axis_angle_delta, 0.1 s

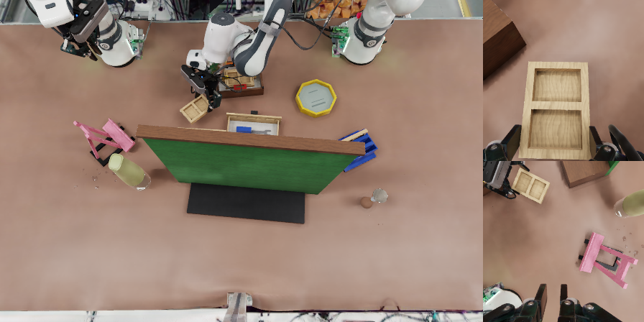R 306 -402 381, 0 0 -100, 92 -39 0, 17. L 280 -134 59, 28 -29 -92, -77 -64 -3, 75. Camera 870 30 1042, -34 -1 -94, 0 100 -2

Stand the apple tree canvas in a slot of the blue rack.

right position: 0.0 0.0 0.0; rotation: -0.99 -0.13 0.06 0.1; gripper: 1.7
left position: 1.4 4.4 4.7; rotation: 0.74 -0.18 -0.64 8.8; gripper: 3.5
